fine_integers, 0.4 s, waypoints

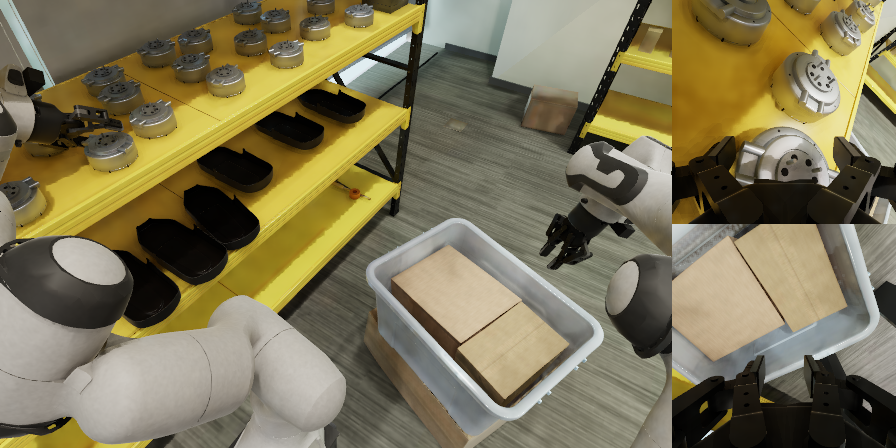R 635 -51 162, -26 24 -94, -77 -64 5, 35. L 137 807 455, 77 -2 -63, 41 -75 52, 85. Camera -202 -15 959, 57 40 -72, 58 -82 -1
63542,-5139,16181,-27028,12786,5181,3546,13683,80722,45527,24192,9055,11357,8492

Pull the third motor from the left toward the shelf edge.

63538,-5142,16206,-27034,12842,5192,3524,15143,80036,45327,24022,9447,11399,8500
